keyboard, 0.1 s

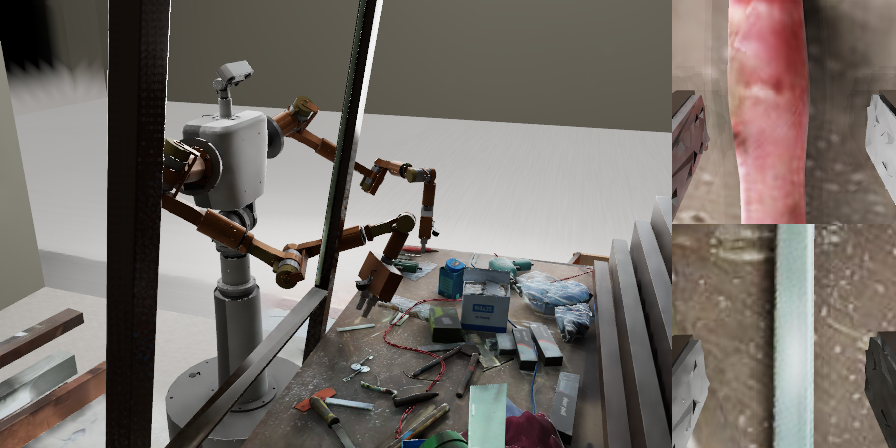R 76 813 1525, -42 90 -14, -30 0 95, 37. L 324 854 2082, -5 100 2, -17 1 -99, 38. Camera 875, 0 34 94, 100 0 0

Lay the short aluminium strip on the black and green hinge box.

R> x1 L> r14 z2
